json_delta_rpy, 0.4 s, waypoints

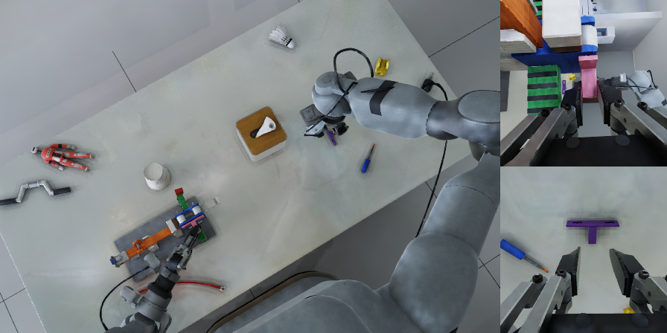R 417 -427 72, 0 -23 -97, 100 -1 0, 35. L 334 52 128, 53 -85 -2, 4 0 100, 16. Camera 143 0 1365, 21 -12 -97, -48 -88 0

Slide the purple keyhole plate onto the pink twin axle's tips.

{"right": {"position": {"x": -0.1, "y": -15.0, "z": -57.9}, "rotation": {"roll": 0.0, "pitch": -0.1, "yaw": 0.0}, "grip": 0.35}, "left": {"position": {"x": 2.7, "y": 0.1, "z": 0.1}, "rotation": {"roll": 0.1, "pitch": -0.1, "yaw": 0.1}, "grip": 0.00}}
